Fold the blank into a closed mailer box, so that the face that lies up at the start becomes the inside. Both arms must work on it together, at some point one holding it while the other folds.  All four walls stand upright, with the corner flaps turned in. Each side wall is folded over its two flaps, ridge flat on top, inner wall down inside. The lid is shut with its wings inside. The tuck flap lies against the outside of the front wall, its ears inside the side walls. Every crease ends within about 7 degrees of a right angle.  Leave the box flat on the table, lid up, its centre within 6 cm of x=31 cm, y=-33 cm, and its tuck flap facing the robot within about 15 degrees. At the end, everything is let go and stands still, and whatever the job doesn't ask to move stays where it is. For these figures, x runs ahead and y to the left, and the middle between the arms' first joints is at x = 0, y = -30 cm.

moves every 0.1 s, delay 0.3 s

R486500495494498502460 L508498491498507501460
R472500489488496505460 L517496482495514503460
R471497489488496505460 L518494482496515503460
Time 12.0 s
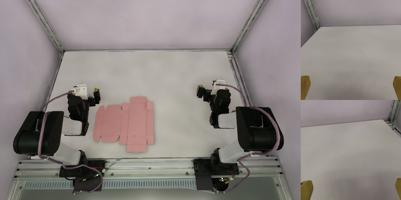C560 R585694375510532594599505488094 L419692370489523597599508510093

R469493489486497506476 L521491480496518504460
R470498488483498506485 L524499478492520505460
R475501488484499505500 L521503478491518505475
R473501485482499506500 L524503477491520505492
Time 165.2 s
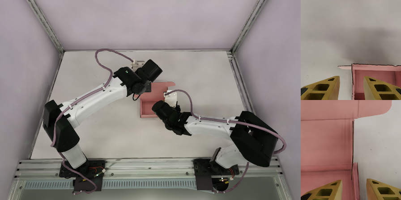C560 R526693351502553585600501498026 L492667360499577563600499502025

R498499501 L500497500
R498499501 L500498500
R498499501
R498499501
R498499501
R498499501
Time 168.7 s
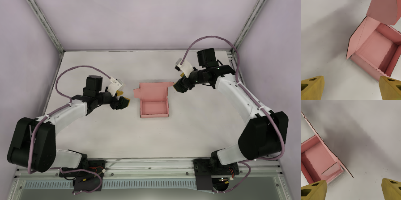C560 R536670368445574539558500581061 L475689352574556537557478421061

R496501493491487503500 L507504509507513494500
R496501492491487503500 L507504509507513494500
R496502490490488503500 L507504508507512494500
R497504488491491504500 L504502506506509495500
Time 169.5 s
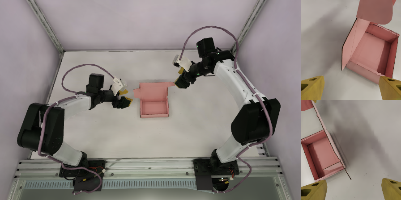C560 R535667370442578524542503591061 L478692353583549526540479411061

R497505491493497505500 L500503503502503497500
R497504492494498504500 L500502503502503498500
R497503494495498503500 L500501502502502498500
R497501496497499502500 L501500501
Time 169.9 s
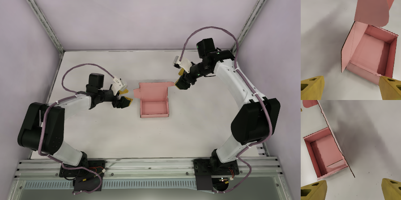C560 R535668368440578521539506592061 L478692354584547525538481409061

R498499498
hold
hold
L499502499
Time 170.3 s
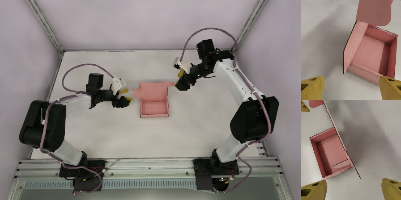C560 R534669367438577517538511592061 L478692355586545524536482408061

L499502499
L499502499
L499502499
L499502499
L499502499
L499502499
L499502499
L500502499
L500502499
L500502499
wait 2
R498505500501500500500 L505504500
R495510500502500500500 L510507502501500501500
R492515499 L515510503502500501500
R491519499503500500500 L518509506504499501500
R489517500504500500500 L518508506505498500500
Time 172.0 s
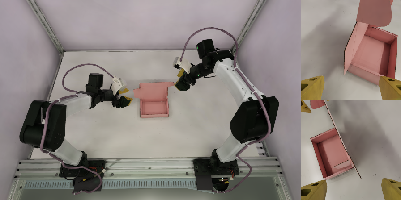C560 R534669367438577516538511592061 L478692355586545524536482408061

R491514502506500500500 L515507506505498500500
R493509504507500500500 L512507506504497500500
R495505504506501499500 L509504504503497500500
R496504503506501499500 L508504503503498501500
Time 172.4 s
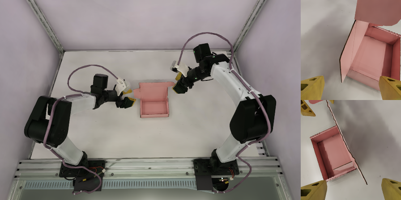C560 R531674365437577515537513592061 L483695356586545524534483408061

R495505502506501499500 L508505503503498501500
R496507501505501499500 L510506503503498501500
R495506501506501499500 L510507503503498501500
R496503501506501500500 L508504502503498500500
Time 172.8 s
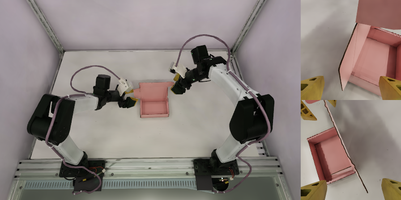C560 R530676366437576516537511592061 L485696357586544526535485408061

R498501501505501500500 L505503502
R499498501505501500500 L504502501
R500497502505500500500 L503502500
R500497501505500499500 L503502499
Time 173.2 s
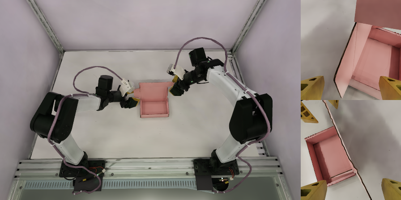C560 R528679366437576516537510592061 L487698358586544527535487407061

R500497501505500499495 L503503498500499501495
R500497500504500499495 L503502499500499501495
R500497500503500500495 L501501500500499500490
R499498500502500500495 L500501500500499500490
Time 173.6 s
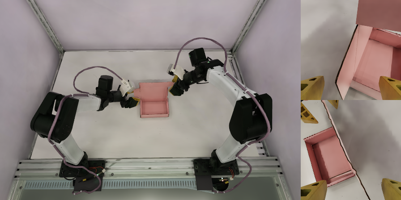C560 R528679366437576518537509592060 L487698358586544527536488407060

R500500500501500500495 L500501500500499500490
R500501500500500500495 L500500500500500500490
R500501500500500500495 L500499500500500500490
R500500500500500500495 L500499500500500500490
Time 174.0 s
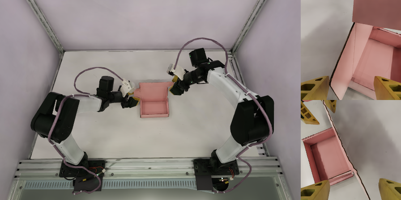C560 R528678367437575520537506593054 L488699358585544528537488408047

R500500499500500500495 L500499500500500500490
R500500499500500500495 L500499500500500500490
R500500499500500500495 L500499500500500500490
R500500500500500500495 L500499500500500500490
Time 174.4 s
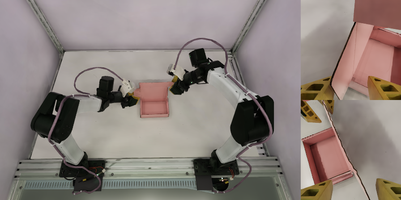C560 R528678367438575520537506593046 L488699358585544528537488408031

R500499500500500500495 L500500500500500500490
R500500500500500500495 L500500500500501500490
R500500500500500500495 L500500500500500500492
R500500500500500500495 L500499500500500500494
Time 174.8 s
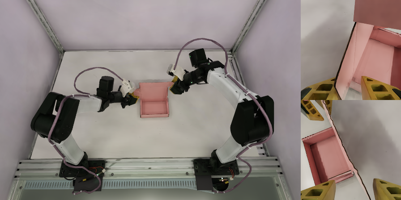C560 R528679366438576520537506593040 L488699358585544528537488408016

R500500500500500500495 L500499500500500500495
R500500500500500500495
R500499500500500500495
R500500500500500500495
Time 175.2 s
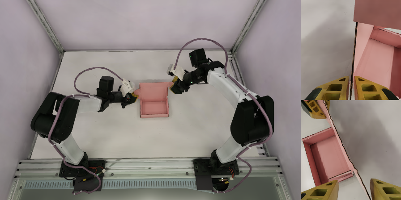C560 R528679366438576520537506593033 L488699358585544528537488408002

R500500500500500500495
R500500500500500500495
R500499500500500500495
R500500500500500500495
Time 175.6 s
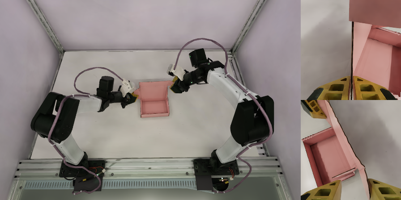C560 R528679366438576520537506593026 L488699358585544528537488408001

R500499500500500500495
R500499500500500500495
R500500500500500500495
R500500500500500500495
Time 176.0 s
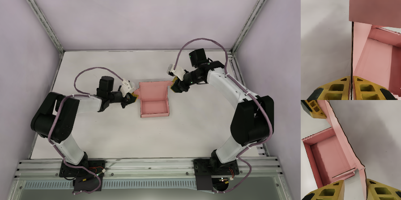C560 R528679366438576520537506593020 L488699358585544528537488408001

R500500500500500500495
R500500500500500500495
R500500500500500500495
R500500500500500500495
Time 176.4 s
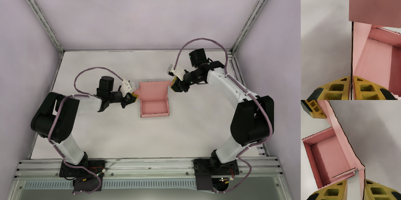C560 R528679366438576520537506593013 L488699358585544528537488408001

R499499500500500500495
hold
R498500499
R498500499
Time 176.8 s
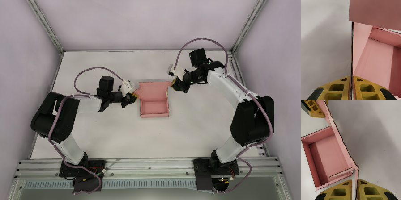C560 R529679367439576521538505592002 L488699358585544528537488408001

R498500499
R498500499499500501508
R498500499
R498500499
R498500499
R498500499
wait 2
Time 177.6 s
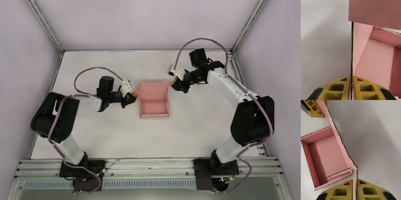C560 R529679367439576521538505592001 L488699358585544528537488408001

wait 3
R499500499500502501500 L501500500500497500500
R498500499500505500500 L501500499500494501500
R498500498500511500500 L501500499500488501500
R498499498501515499500 L501500497501485501500
R499499500501518499500 L502500498502482501500
R499499503502519499500 L502500499502481501500
